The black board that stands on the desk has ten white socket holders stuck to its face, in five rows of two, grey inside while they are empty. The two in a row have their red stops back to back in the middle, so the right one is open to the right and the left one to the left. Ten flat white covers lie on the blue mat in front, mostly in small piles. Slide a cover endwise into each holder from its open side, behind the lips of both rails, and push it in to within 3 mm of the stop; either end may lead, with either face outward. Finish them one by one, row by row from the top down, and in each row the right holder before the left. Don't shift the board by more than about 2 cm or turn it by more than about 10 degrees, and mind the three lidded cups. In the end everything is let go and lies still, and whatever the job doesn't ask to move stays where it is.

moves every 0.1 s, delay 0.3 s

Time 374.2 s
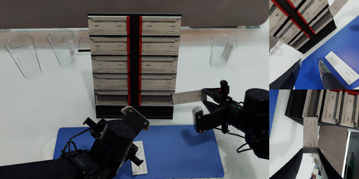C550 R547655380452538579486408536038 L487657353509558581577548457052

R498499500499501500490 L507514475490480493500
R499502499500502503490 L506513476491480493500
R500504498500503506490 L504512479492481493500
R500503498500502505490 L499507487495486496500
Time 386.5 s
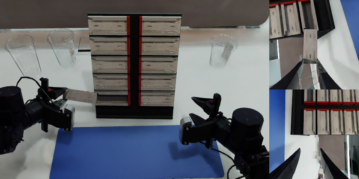C550 R537653369450530581503407536051 L450655381550537578481593468038

hold
L501499500
L501499500
L501502500499498497490
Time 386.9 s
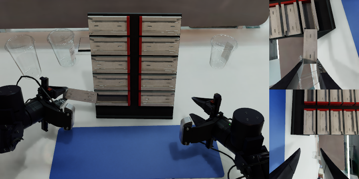C550 R537653368450530581503407536051 L450655382550537578481593468038

L500505498499497494490
L500506498500497492490
L500506498500497492490
L500503498500498494490
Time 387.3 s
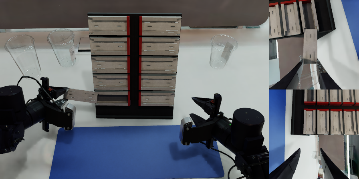C550 R537653368450530581503407536051 L450655382550537578483593467038

L500503498500498494490
L501505498500498494490
L501504498500498496490
hold
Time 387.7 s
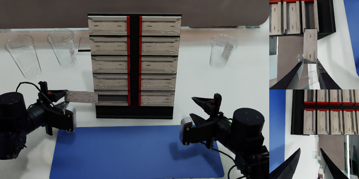C550 R537653368450530581503407536051 L450657381550533580493594466038

hold
hold
hold
L503501500
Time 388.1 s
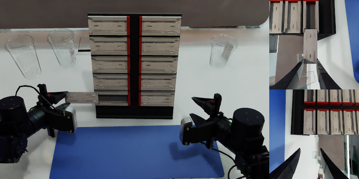C550 R537653368450530581503407536051 L451658381551530581497594467038

L508501500499500499490
L514501500
L517501500
L522499500
L524499500500501500490
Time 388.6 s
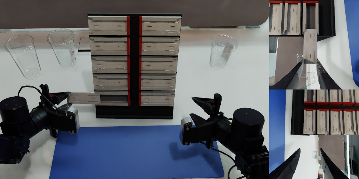C550 R537653368450530581503407536051 L453658381550530581498594466038

L524500500
L522500500
L518500500
L515500500
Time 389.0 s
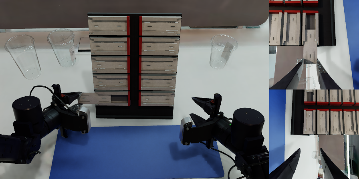C550 R537653368450530581503407536051 L461658380552531580498594466038

L508500500500500500515
L503500501500500500515
L500500501500500500511
hold
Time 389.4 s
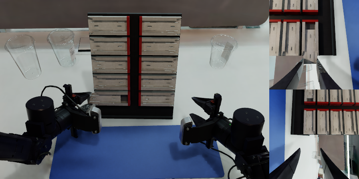C550 R537653368450530581503407536051 L468658380552531580498594466040

hold
hold
hold
L490501501
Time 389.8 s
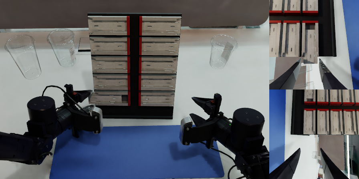C550 R537653368450530581503407536051 L468658380552531580498594466052

L481502502
L479502503
L484502503
L493502502500501500472
L500502501500501500472
L507502499500501501483
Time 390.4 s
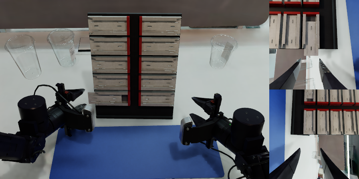C550 R537653368450530581503407536051 L462658382551530581498594466052

L512500499
L514500499
L511501500
L509501500
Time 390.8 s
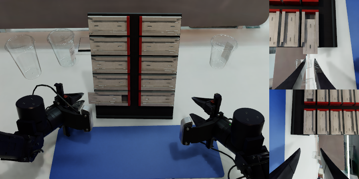C550 R537653368450530581503407536051 L462659382552530580498594466024

L505500500
L504500500
L505500500
L507500500
